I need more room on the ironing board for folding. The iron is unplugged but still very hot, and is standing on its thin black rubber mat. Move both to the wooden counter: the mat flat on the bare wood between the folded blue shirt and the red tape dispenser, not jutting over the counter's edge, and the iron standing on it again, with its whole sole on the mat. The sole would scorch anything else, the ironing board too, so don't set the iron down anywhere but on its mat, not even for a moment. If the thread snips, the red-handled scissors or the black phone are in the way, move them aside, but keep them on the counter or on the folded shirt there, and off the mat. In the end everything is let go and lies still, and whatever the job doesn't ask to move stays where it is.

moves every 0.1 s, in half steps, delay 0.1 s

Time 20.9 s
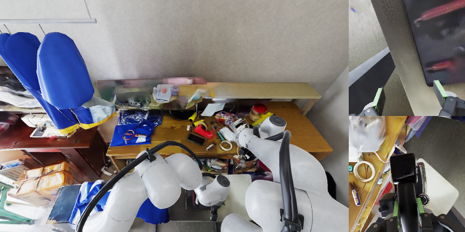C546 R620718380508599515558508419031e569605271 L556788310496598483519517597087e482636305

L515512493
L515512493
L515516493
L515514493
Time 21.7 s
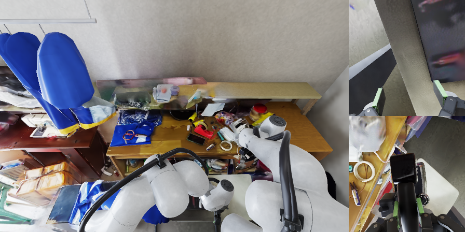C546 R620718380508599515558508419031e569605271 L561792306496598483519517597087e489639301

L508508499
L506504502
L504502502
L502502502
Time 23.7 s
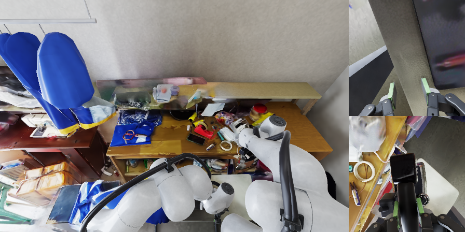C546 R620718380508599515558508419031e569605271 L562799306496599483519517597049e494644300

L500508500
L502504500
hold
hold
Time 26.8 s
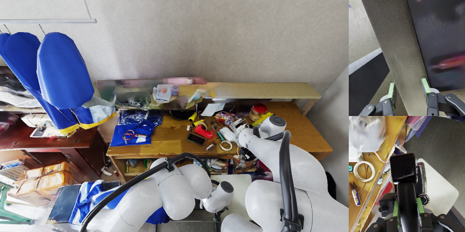C546 R620718380508599515558508419031e569605271 L563800309497598483517517597049e494645302

L509504537500490500500
L500500500500500500500
L500500500500500500500
L492504479
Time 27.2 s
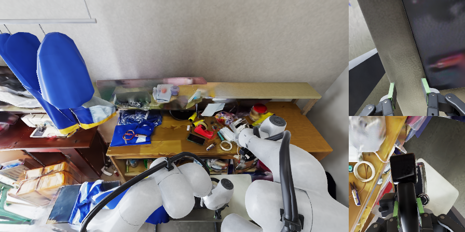C546 R620718380508599515558508419031e569605271 L563800309496598483515518597049e494646302

L498498494
L496496498
hold
hold
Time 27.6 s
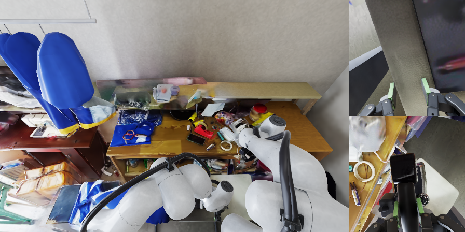C546 R620718380508599515558508419031e569605271 L563800309497598483514518597049e495645300

L498500502512498497500
L498502504526498494500
L498502502520500496500
L498498504506500500500e513494467
L498498520e505500490
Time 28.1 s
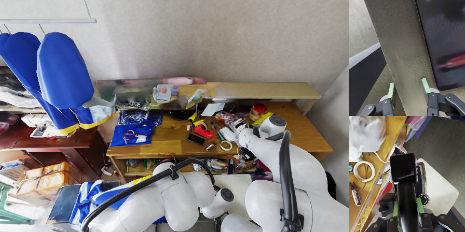C546 R620718380508599515558508419031e569605271 L563800309500600494514506599049e497644294

L497498512
L500500502
L499498512
L501500514500498502500
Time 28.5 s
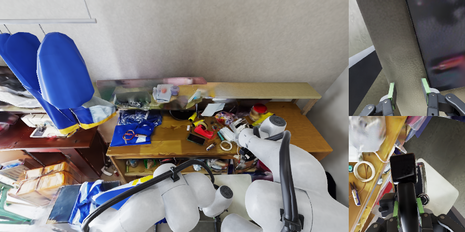C546 R620718380508599515558508419031e569605271 L563800312500600494514506599049e497644293

L503500512500496502500
L503502516500494500500
L503504518500494500500e507506491
L504504522500494500500e509506491
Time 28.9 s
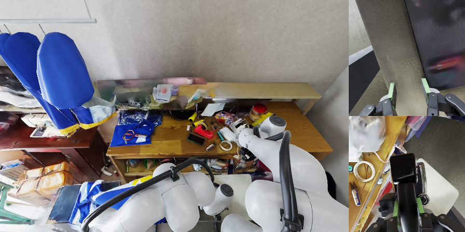C546 R620718380508599515558508419031e569605271 L563800313499600493510507599049e497644293

L504506526502496500500
L504506530502494500500
L505508532502494498500
L500500500500500500500
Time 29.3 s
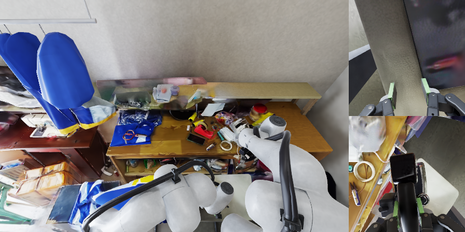C546 R620718380508599515558508419031e569605271 L564799315500600493507507600049e498644292

L500500500
L500500496
hold
hold
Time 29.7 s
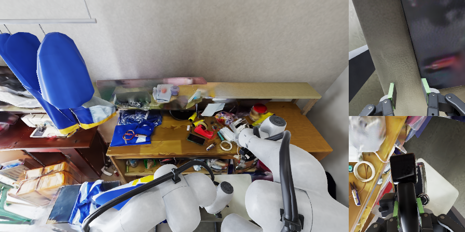C546 R620718380508599515558508419031e569605271 L564799316499600493508507599050e498643292

L500488500500502500500
L500476500502506500500
L500476500502520498500
L500488500504530498500
L502500502504534496500
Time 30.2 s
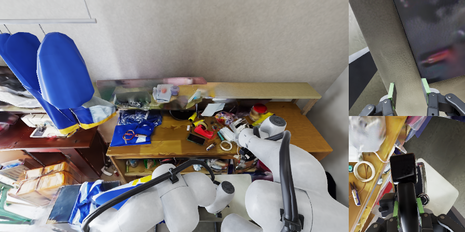C546 R620718380508599515558508419031e569605271 L564796316500600495521505598050e496642292

L506502504504538496500
L504502504504538496500
L506502504504538496500
L506502502504538496500
